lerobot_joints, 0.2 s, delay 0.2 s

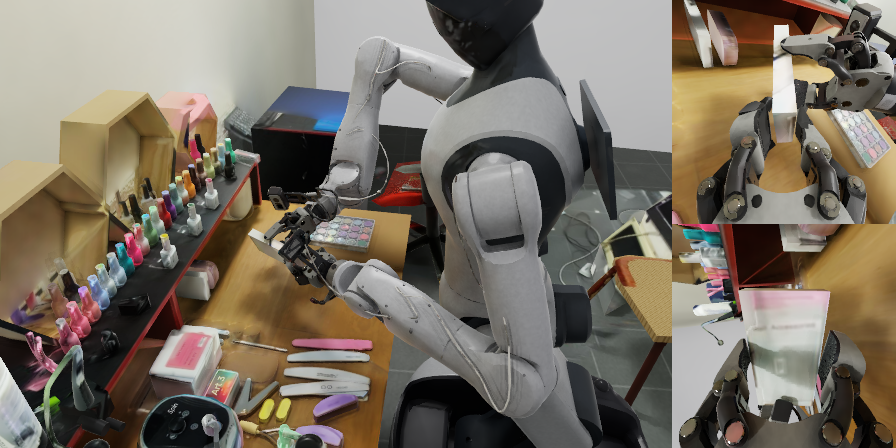R joints -158 78 121 -104 101 -35 -27, 465 48 131, 62 70 -37, -17 -34 -93, 76. L joints 101 -65 -69 -122 53 4 -16, 397 86 135, 82 -51 -25, -40 -83 38, 22. Camera 88 950 890, 19 -79 -58, -97 -23 0
{"right_j1.pos": -157.6, "right_j2.pos": 77.5, "right_j3.pos": 120.6, "right_j4.pos": -104.2, "right_j5.pos": 101.3, "right_j6.pos": -35.0, "right_j7.pos": -27.1, "right_grip.pos": 63, "left_j1.pos": 101.4, "left_j2.pos": -64.7, "left_j3.pos": -69.1, "left_j4.pos": -122.4, "left_j5.pos": 52.7, "left_j6.pos": 4.5, "left_j7.pos": -16.1, "left_grip.pos": 18}

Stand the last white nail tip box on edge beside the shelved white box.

{"right_j1.pos": -157.2, "right_j2.pos": 78.1, "right_j3.pos": 120.1, "right_j4.pos": -104.2, "right_j5.pos": 101.7, "right_j6.pos": -35.3, "right_j7.pos": -27.0, "right_grip.pos": 30, "left_j1.pos": 101.4, "left_j2.pos": -64.8, "left_j3.pos": -69.1, "left_j4.pos": -122.4, "left_j5.pos": 52.5, "left_j6.pos": 4.6, "left_j7.pos": -16.3, "left_grip.pos": 0}
